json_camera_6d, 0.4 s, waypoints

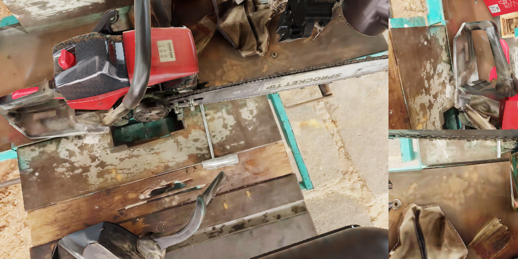R 190 -200 726, -22 31 92, -16 -95 29, 13. L -295 202 617, -2 -59 80, 100 -2 0, 107. Camera 758, 0 -30 -96
{"right": {"position": [0.190, -0.200, 0.726], "rotation": [-0.963, 0.081, -0.258, -0.156, -0.946, 0.285], "gripper": 0.013}, "left": {"position": [-0.295, 0.202, 0.617], "rotation": [-0.015, -0.804, -0.595, 1.000, -0.022, 0.004], "gripper": 0.107}}

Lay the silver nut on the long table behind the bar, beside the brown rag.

{"right": {"position": [0.225, -0.221, 0.789], "rotation": [-0.968, 0.041, -0.249, -0.113, -0.953, 0.283], "gripper": 0.000}, "left": {"position": [-0.295, 0.202, 0.617], "rotation": [-0.015, -0.804, -0.595, 1.000, -0.022, 0.004], "gripper": 0.107}}
